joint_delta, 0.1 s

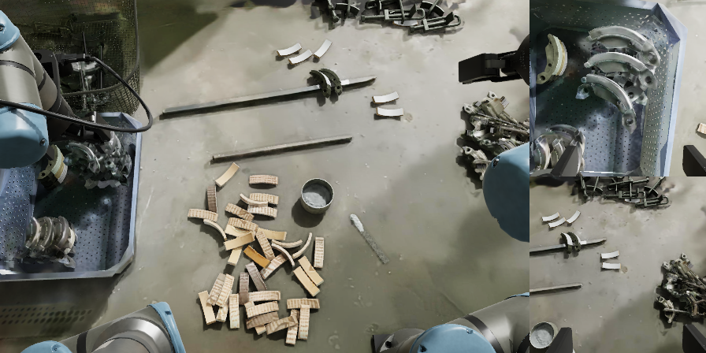R joints -73 -54 -111 -79 82 14, 372 -370 421, 48 -1 -88, 1 -100 2, 88. L joints -70 -73 -120 -77 90 14, 383 301 221, 2 -1 -100, 10 -100 1, 87. Camera -17 -29 950, 42 -1 -91, -4 -100 -1

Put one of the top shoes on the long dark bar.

L489494494508508489500
